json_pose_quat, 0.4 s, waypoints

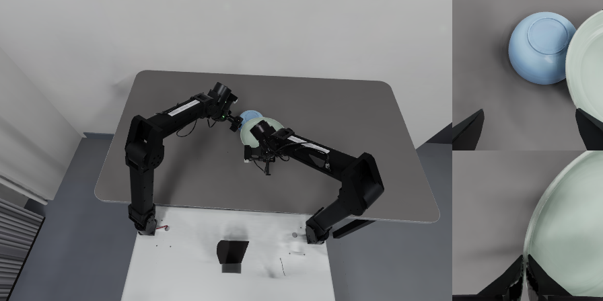R 283 -123 97, 36 -1 -93, 93 0 36, 3. L 428 24 131, 45 -36 -82, -62 -79 1, 80. Camera -197 12 911, 52 2 -86, 6 -100 1
{"right": {"position": [0.283, -0.123, 0.097], "rotation": [0.132, 0.694, 0.696, 0.128], "gripper": 0.003}, "left": {"position": [0.428, 0.024, 0.131], "rotation": [0.103, 0.901, -0.309, 0.286], "gripper": 0.080}}

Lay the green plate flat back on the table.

{"right": {"position": [0.256, -0.135, 0.079], "rotation": [0.142, 0.694, 0.691, 0.140], "gripper": 0.000}, "left": {"position": [0.463, -0.022, 0.120], "rotation": [0.097, 0.905, -0.304, 0.280]}}
